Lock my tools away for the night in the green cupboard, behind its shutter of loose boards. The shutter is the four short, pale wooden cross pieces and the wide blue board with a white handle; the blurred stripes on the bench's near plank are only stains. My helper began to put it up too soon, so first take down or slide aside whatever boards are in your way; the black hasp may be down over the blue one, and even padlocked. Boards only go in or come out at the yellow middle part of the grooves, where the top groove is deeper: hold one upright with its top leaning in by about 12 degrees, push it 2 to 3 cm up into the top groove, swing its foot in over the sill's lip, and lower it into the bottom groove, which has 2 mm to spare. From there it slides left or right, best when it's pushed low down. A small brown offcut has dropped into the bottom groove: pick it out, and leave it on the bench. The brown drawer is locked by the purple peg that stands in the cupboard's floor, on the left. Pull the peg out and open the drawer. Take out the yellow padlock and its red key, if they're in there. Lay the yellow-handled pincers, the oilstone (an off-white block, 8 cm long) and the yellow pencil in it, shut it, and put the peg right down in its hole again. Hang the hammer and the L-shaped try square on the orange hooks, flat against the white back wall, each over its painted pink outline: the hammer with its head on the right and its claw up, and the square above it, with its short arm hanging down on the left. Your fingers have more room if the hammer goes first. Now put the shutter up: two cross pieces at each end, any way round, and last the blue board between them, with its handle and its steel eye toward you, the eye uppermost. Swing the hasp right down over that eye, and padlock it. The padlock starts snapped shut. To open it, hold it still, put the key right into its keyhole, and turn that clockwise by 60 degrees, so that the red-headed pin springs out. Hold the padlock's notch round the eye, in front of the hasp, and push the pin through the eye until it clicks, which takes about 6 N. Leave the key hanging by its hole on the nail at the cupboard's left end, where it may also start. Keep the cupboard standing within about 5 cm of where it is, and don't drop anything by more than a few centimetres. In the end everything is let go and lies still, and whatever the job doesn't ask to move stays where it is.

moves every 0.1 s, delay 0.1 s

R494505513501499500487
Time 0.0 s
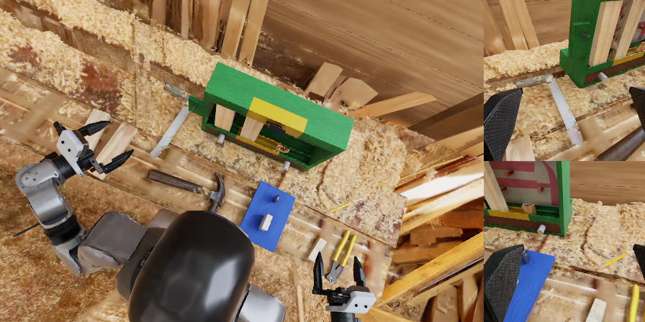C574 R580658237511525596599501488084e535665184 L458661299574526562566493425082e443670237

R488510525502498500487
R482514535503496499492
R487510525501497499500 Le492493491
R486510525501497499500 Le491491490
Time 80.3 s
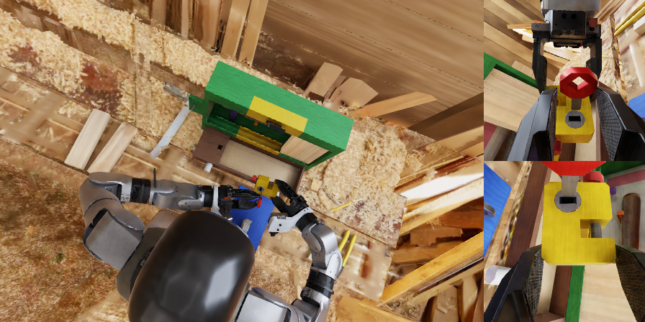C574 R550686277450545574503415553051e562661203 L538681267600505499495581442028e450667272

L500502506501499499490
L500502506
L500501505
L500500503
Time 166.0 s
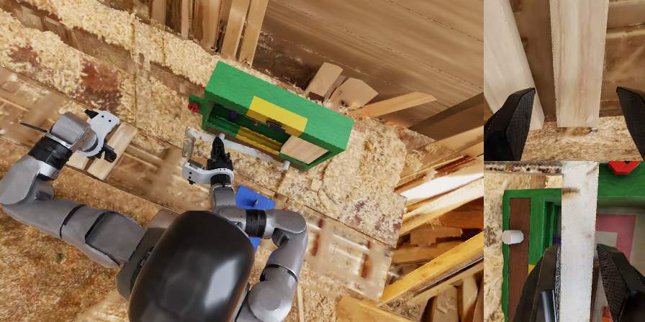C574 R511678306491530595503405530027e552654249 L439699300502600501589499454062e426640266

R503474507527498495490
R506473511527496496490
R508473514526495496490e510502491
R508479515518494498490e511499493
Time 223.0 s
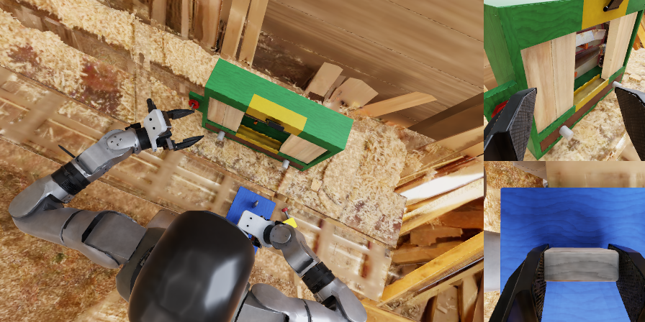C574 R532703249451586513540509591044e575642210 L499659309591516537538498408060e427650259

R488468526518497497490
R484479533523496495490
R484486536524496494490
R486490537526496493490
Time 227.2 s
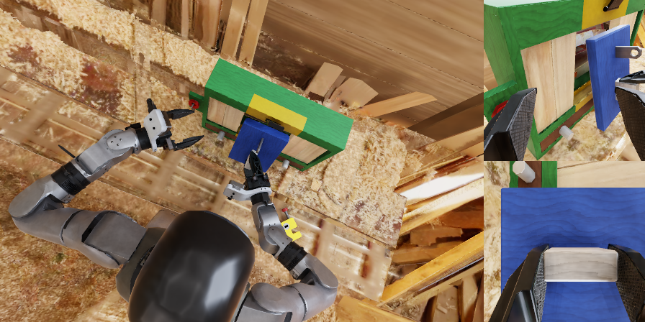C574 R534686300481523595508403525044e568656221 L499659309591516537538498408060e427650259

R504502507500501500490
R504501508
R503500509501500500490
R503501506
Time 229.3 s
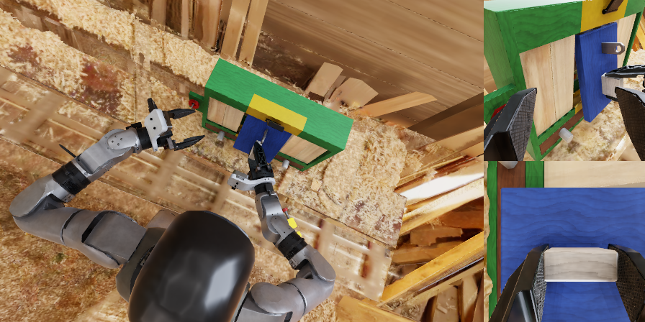C574 R536686306482521596507403522044e567656225 L503656308593511535535499406060e428651261

R501492501501501499490 L523482490500508490500
R502492501 L526479489501509488500
R502493501 L523481491501507490500
R502492502 L523482491501507490500
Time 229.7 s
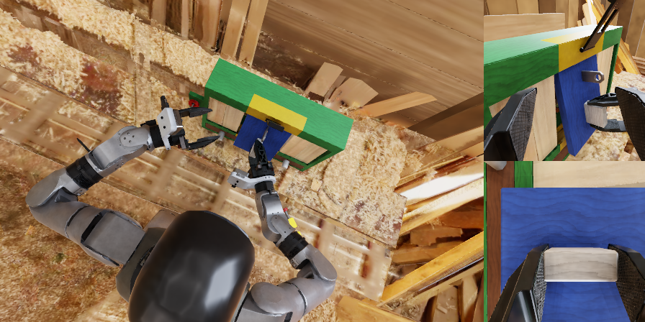C574 R536683306483520597507403521044e567656226 L511649306597498526526498403060e432655265

R502491502501500499490 L526480490501508489500
R502493501 L523482491501508490500
R502492501 L523484492501508491500
R502492501 L526480491502509489500
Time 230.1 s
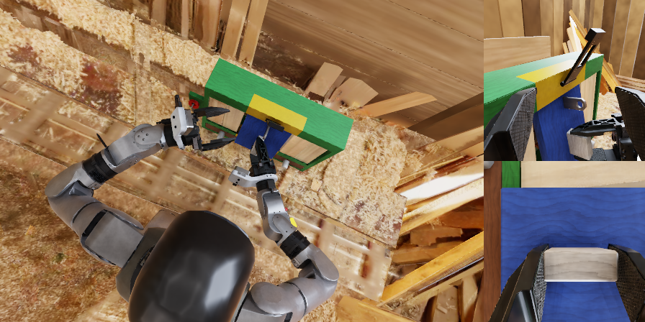C574 R537681307483519597507402520044e568655226 L517643303597487519519497402060e437659270

R502492501 L523482491502507490500
R501495501 L522484491501507491500
R501498500 L522483491502507491500
L524480492502508490500
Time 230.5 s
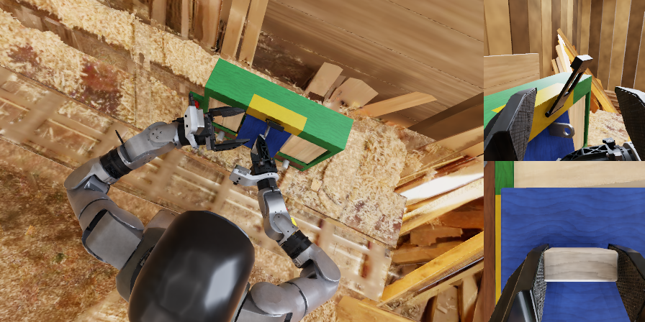C574 R537679307483519597507402520044e568654226 L525637301596475511510497401060e444662273

L515490494501505495500
L508497496501503498500e510505501
R502499502502500498490 L503499496e505504499
R502500503504500498490 L502499497
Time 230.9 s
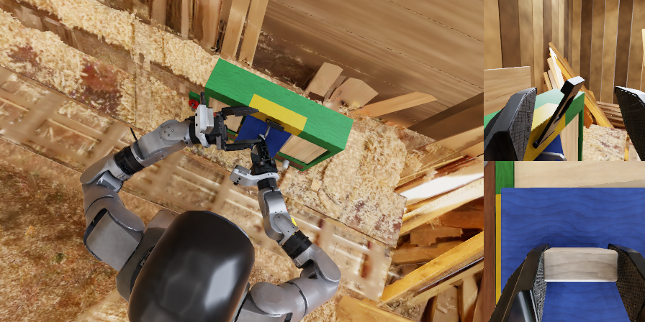C574 R537679307483519597507402521044e568654226 L529634300595468505505498400060e450664276

R503500504506500497490 L501499499
R502500505507500497490 L502498498
R502500506508500497490 L502498498
R503501507510500496490 L501498499
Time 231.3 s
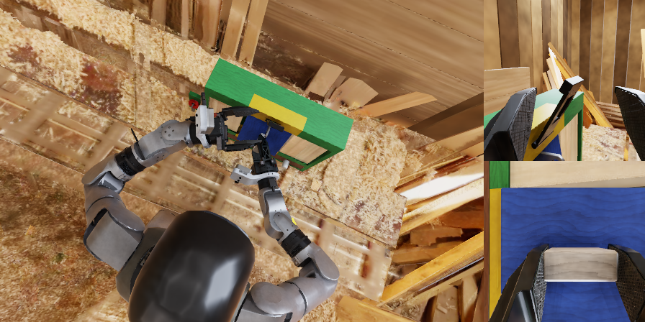C574 R538680309484514598504401515044e567655227 L529634300595468505505498400060e451664276

R503501508512500495490 L501498499
R503501508512500495490
R502501505508500496490
R501501502504500498490
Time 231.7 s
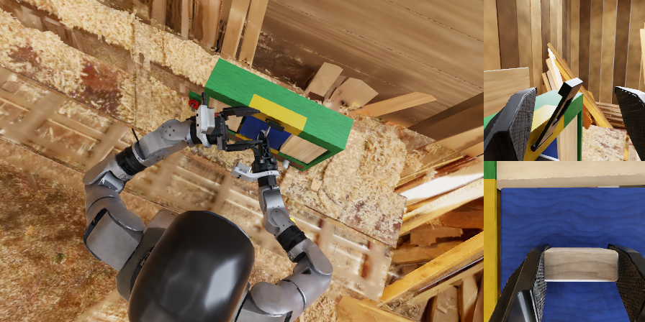C574 R539680312484504599500400504044e566657229 L529633300595468505504499400060e451664276

hold
hold
R499504500
R499506500
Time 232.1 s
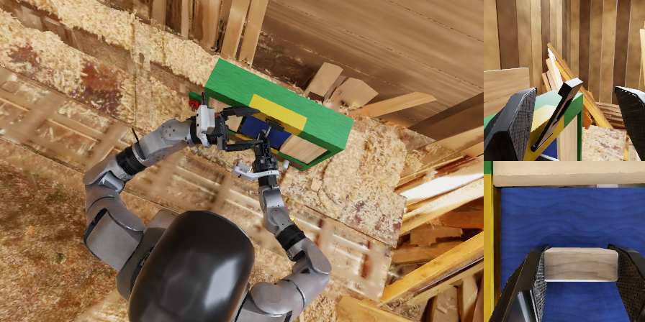C574 R540680312485502599499400502044e565658229 L529633300595468505504499400060e451664276

R499508499
R499509499499499500514
R498510499
R498509498
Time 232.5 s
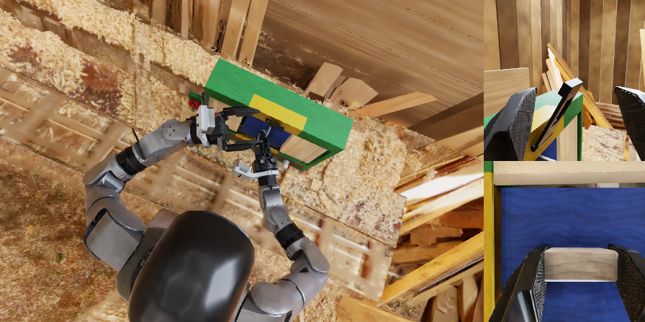C574 R539681313484500599499400500054e564658230 L529633300595468505504499400060e451664276

R499510498499500499493
R500510498499500499491
R500510498499500499493
R500508498
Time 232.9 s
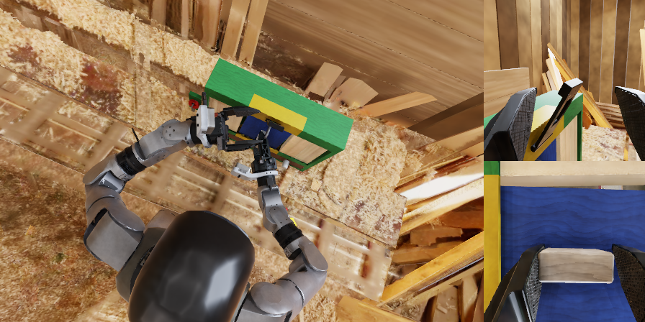C574 R539682313484499599498400499050e564659230 L529633300595468505504499400060e451664276

R500507498
R500506498
R499506498
R500506498
R500505499
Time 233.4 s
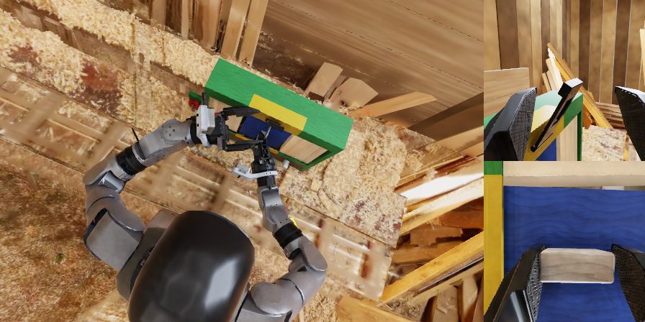C574 R539683313484499599498400499050e563659230 L529633300595468505504499400060e451664276

R499505499
R500504499
R500503499
R500503499
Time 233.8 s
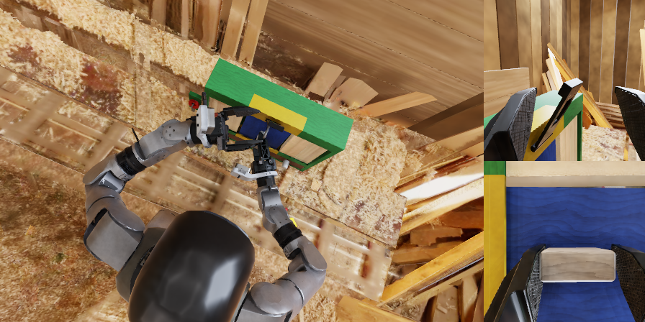C574 R539683313484500599498400499049e563659230 L529633300595468505504499400060e451664276

R500502499
hold
hold
hold
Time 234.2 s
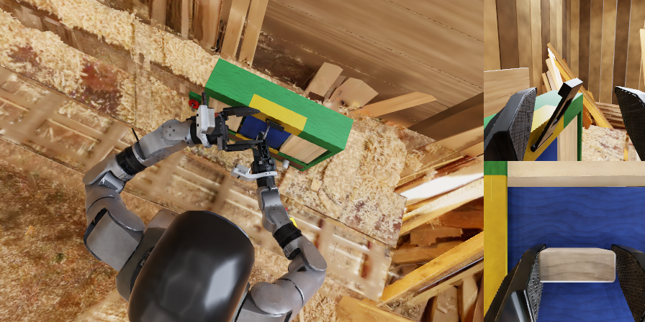C574 R539683312484500599498400499049e563659230 L529633300595468505504499400060e451664276

R500501500499500500513 L508501496
R500501500499500500513 L517501493
R502501485500500500509 L524501490
R505500471 L525503490
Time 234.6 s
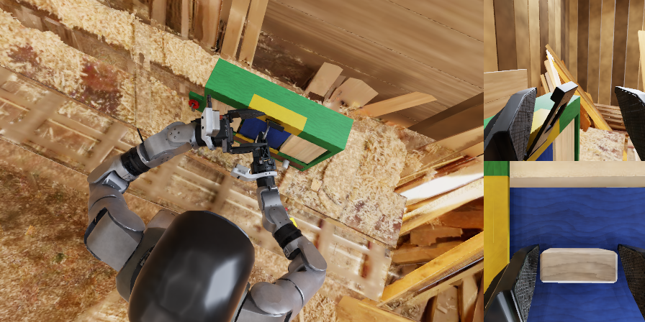C574 R539684311484501599498400501060e564659227 L534632297594467504503499400060e454665276

R505499461500500501500 L516504494
R501497461499500503500 L508504498
R500500466494501509500 L499511490
R499503470490502515500 L494516481
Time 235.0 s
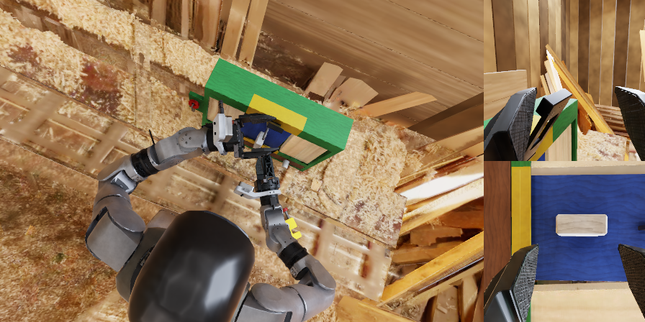C574 R542685297485505599501400505060e568657218 L538633296594467505505499400060e456667276

R499506474487503519500 L491521475
R500507476486503519500 L491520474
R500507476486503519508 L493522477
R500508476485503519508 L494524479
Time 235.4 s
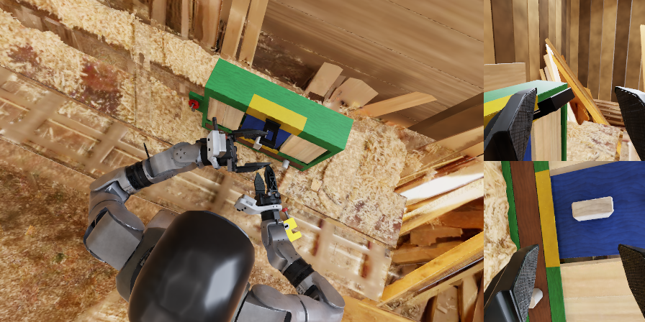C574 R543687289488517598519404519061e570654211 L535641290595470506506498400060e453669270

R500509475485504520505 L496527482501502500500
R500509475485504520500e501489479 L497530484501503502500e497508479
R501510474485504520500e501488479 L500535494500501509500e497505486
R503508475486504519500 L501537499499501513500
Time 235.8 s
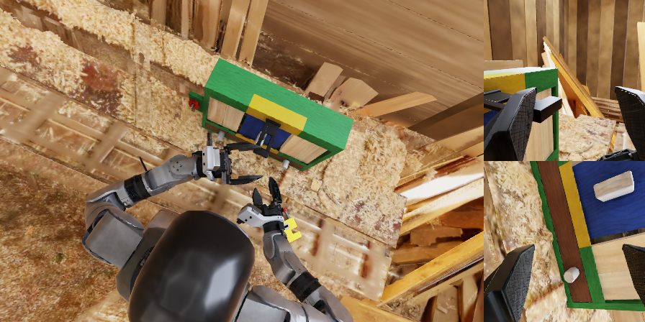C574 R544691278487534593543417536067e571648204 L533651284596471505505498400060e451671264

R506508475486504519500 L503537506499500516500
R507510473485505520500 L504538510498500516500
R510511471485505520500 L507535515498500516500
R513512471484506519500 L508532518498500516500
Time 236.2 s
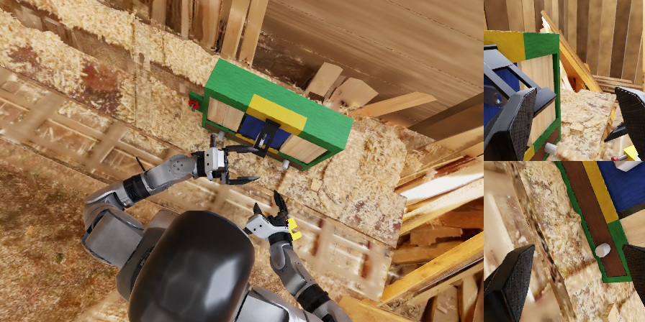C574 R546694269483547587561436546067e572642199 L535661288599487505505499400060e451671265

R518512470484507519500 L509529521498500514500
R521512469485507519500 L508525522498500512500
R525512469486508518500 L507519520498500507500
R528511470487508516500 L506513517497500504500
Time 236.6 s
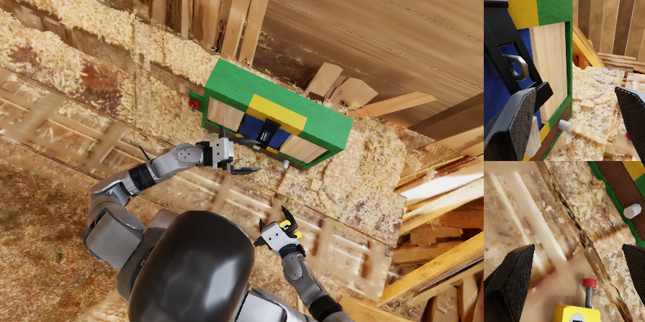C574 R553697259478558578575459551067e572635196 L538668295600501504504501400060e454670270

R531511470487508515500 L505509516497499502500
R532512470487508514500 L505506516
R534512469487508513500 L503504511
R535512468487508512500 L500502507
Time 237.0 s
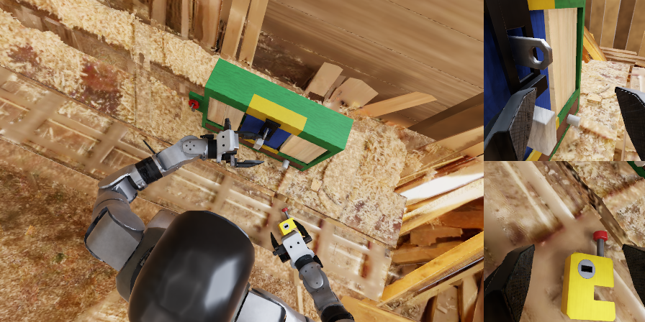C574 R562700250473565571584481550067e572633195 L540671299600503504504499400060e457669272

R537512467487508511500 L499500503
R537512467487508510500 L499499502
R527509476490507507500 L499498502
R516505485494505503500e497505495 L490498498
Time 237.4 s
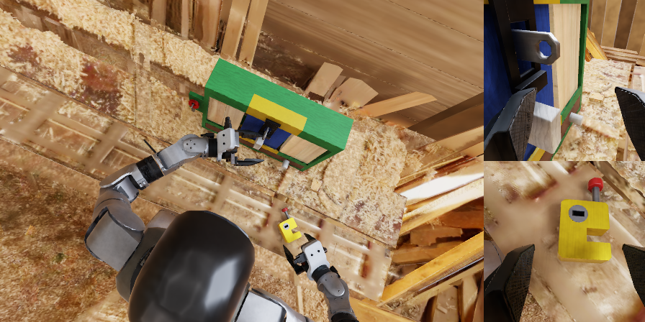C574 R572704242468570564589499545067e572634194 L540671300600504504504498400060e457669272

R508502493498502500500e497503495 L481498494
R507501496 L483498494
R507500498 L484497495
R505501496 L484498496
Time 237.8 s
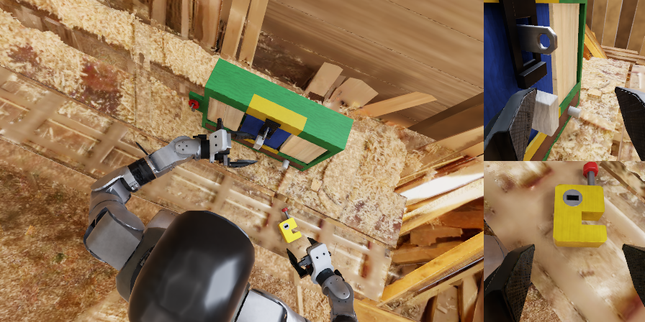C574 R572704241468570564589500545067e571635193 L535671299600504505505498400060e453669270

R503501496 L482500496e487500489
R502501497 L489498497e493501492
R502501498 L490498499
R502501499 L491501499
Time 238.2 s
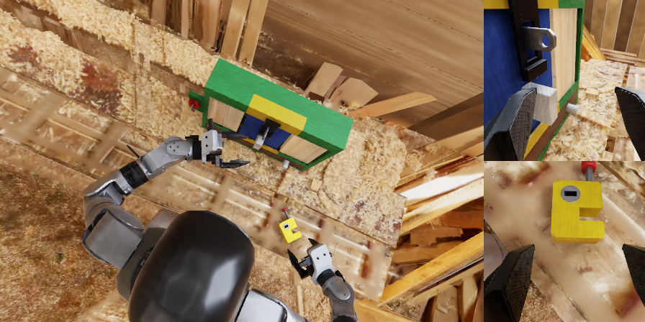C574 R573704240469571564590499544067e571635193 L530670298600502505505498400060e450669268

R500500499 L490502499
L491501500
L492500500
L492500500
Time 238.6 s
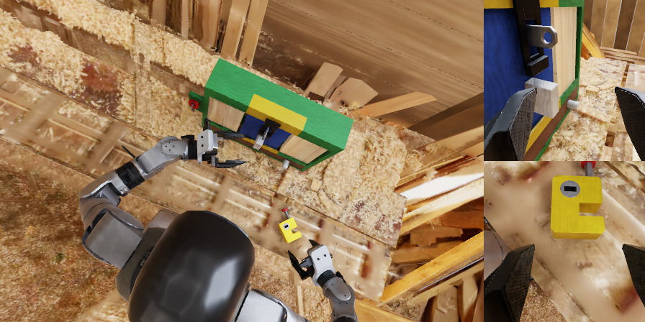C574 R574704239469571563590500544067e571635193 L528670298600503505505498400060e448668267

L492501500
L492501500
L494501500
L496501499
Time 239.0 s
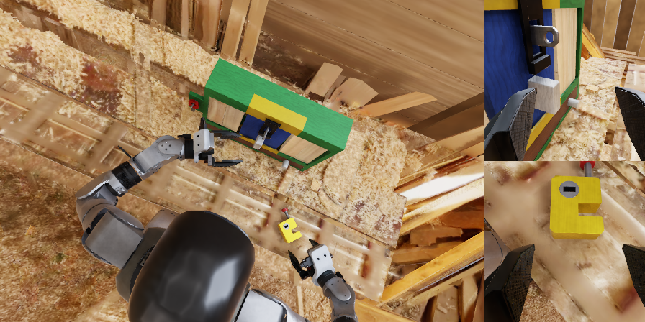C574 R574704240470571563590499544067e571635193 L526670298600502505505498400060e447668267

L498501499
L498502499
L498502499
L498502499
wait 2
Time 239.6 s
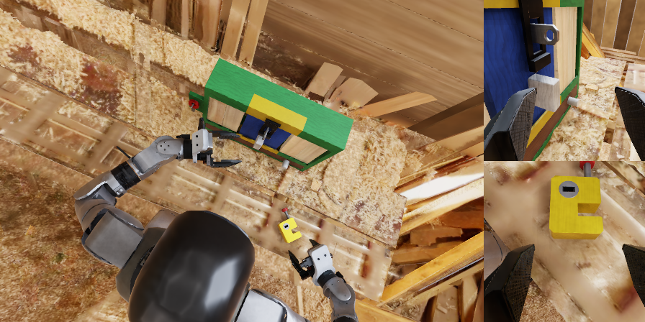C574 R574704240470571563590499544067e571635193 L525670298600503505505498400060e446668266

hold
hold
R497506506498501501500 L494498505501500500460
R494511511497501502500 L489496510501500500460
R491516514496501503500 L485494514500499500460
